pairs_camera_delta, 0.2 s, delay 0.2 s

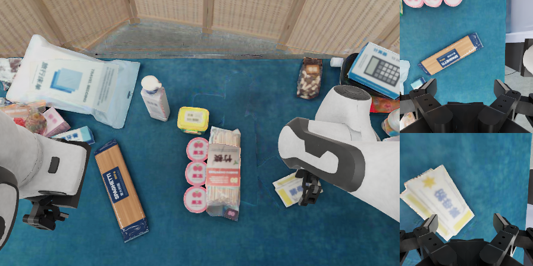R 276 153 817, -7 71 70, -13 69 -72, 85. L -243 106 555, 0 37 93, -9 92 -37, 85. Camera 873, 1 -36 -93

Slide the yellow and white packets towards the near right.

R: position x=+5 y=+8 z=+25 rotation rx=-0.1 ry=+0.1 rz=+0.4
